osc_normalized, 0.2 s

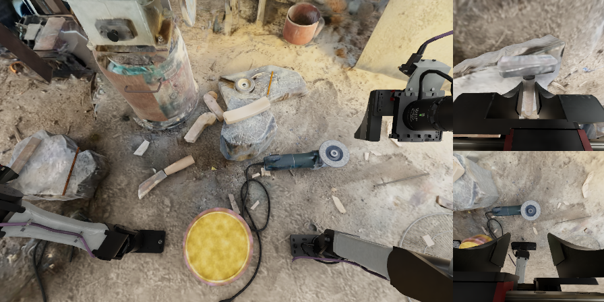R 272 -351 293, 46 2 -89, 2 -100 -1, 87. L 192 737 82, -17 22 -96, 24 96 18, 26. Camera 66 -3 704, 35 2 -94, 3 -100 -1

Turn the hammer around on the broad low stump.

[0.000, 0.000, 0.000, 0.000, 0.000, 0.000, -1.00, 0.009, -0.022, 0.050, 0.005, 0.006, -0.197, 0.68]
